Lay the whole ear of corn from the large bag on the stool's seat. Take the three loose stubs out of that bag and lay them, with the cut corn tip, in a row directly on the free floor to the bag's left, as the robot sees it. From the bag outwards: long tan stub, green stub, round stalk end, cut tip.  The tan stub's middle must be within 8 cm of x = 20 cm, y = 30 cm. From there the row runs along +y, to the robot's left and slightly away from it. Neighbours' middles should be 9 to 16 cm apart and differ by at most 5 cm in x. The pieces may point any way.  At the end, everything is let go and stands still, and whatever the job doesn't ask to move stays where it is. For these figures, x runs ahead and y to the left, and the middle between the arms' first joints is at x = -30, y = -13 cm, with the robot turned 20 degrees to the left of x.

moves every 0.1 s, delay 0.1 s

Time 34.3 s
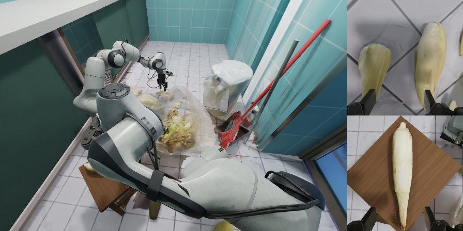C548 R442638312474597502507500600070e562601257 L473721530501598482565486426070e397604462

L516483418508499501500
L511485419509499501500
L508488419509499501500
L505491420509499501500
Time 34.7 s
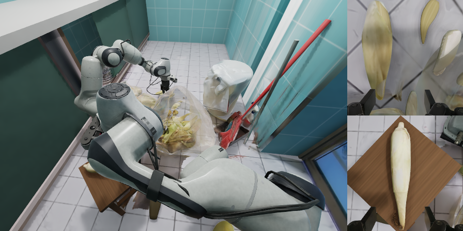C548 R442638312474597502507500600070e562601257 L482721505501599488565490425070e399595450

L502494421509500501500
L500495429509500501500
L499495437510500500500
L497492455509500500500
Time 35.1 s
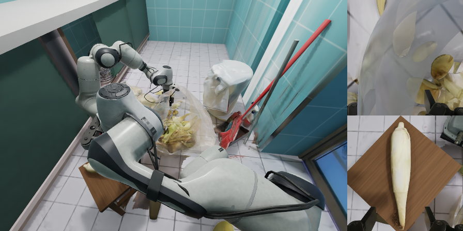C548 R442638312474597502507500600070e562601257 L486724480500600492565493424070e400589440

L496490469509500500500
L495487487507500500500
L495485500506500500500
L495484507506500500500
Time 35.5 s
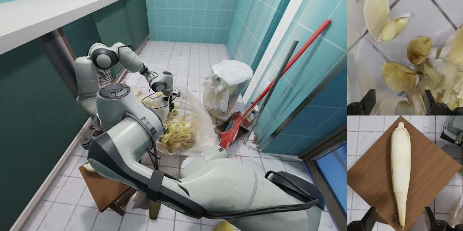C548 R442638312474597502507500600070e562601257 L487726467500600495564496424070e400587435

L496484509506500500500
L496484509505499500500
L496484509505499500500
L496485507505500500500
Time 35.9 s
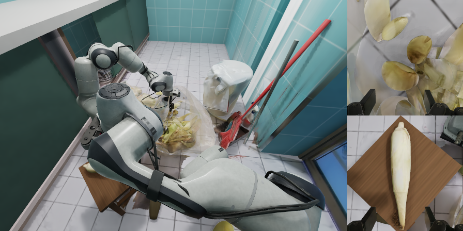C548 R442638312474597502507500600070e562601257 L487725468500600496565497424070e399586434

L495489505503500500500
L495494502
L496499501
L498503500
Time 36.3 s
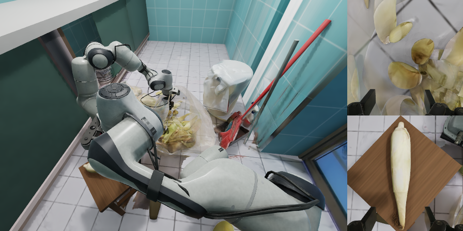C548 R442638312474597502507500600070e562601257 L486721469501600500565500424070e397584431

L500504500
L502503499
L503503499
L503503499
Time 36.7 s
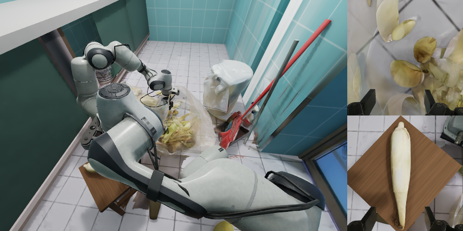C548 R442638312474597502507500600070e562601257 L485721469500600500565500424070e397584431

L504503499
L504502499
L504502499
L504502499
L506511499499492500506
L509519498499484500506
L512527498500477500506
L514532499500474499500
L514535501501480499500
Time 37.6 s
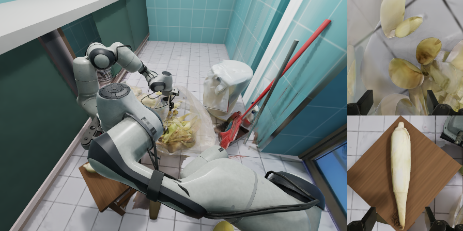C548 R442638312474597502507500600070e562601257 L485725468499600499576500435076e399586433

L512535503501487499500
L509533504502493499500
L508530505502497499500
L506523504
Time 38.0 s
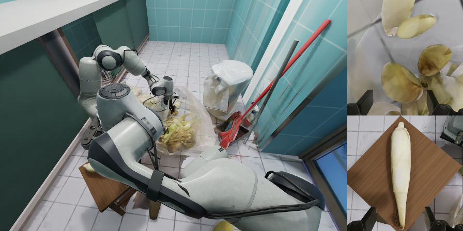C548 R442638312474597502507500600070e562601257 L487736467499600498584500446076e405590437

L504518503
L504510503
L502508500
L501507499
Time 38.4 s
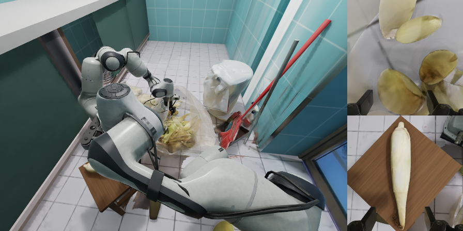C548 R442638312474597502507500600070e562601257 L487739468500600499585499447076e407593439

L501507499
L501507499
L501507499
L501507498
L500504499
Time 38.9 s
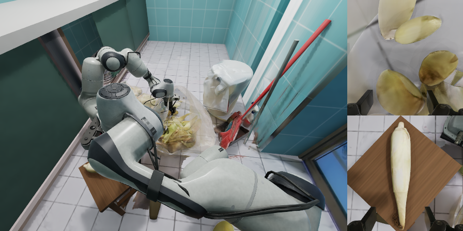C548 R442638312474597502507500600070e562601257 L488741468500600499585500447076e408593439

hold
L500496502
L501495502
L501495502
